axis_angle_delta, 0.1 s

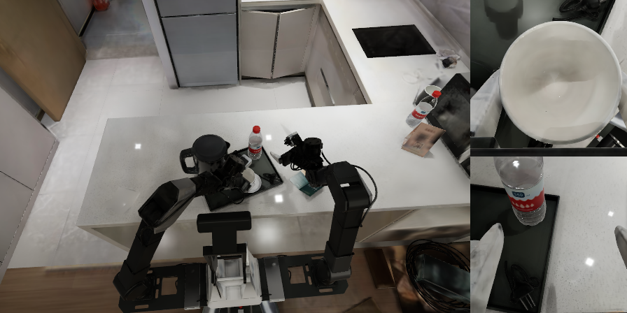R 463 -235 171, 78 44 -45, 49 -87 -1, 95. L 359 -67 129, 45 -48 -76, -73 -68 0, 90. Camera -107 -22 1022, 54 -1 -84, -6 -100 -2

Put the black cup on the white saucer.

right gripper: 9.6
left position: 2.3 -2.0 1.0; rotation: -0.17 -0.12 -0.98 8.8; gripper: 4.9
